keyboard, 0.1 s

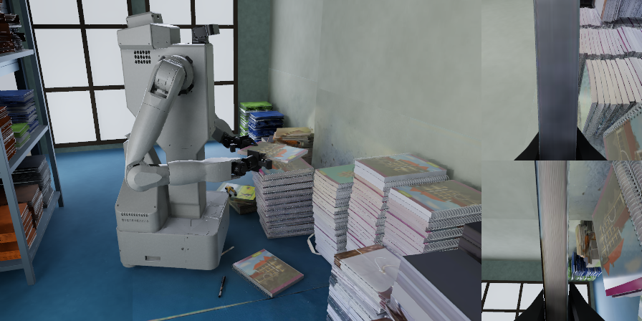R 113 600 1706, 61 0 79, 2 100 -2, 17. L 81 605 1866, 69 -5 -73, 4 100 -4, 20. Camera 1159, 0 34 94, 100 0 0

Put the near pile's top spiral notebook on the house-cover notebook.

R> r1 x17 L> f1 z39
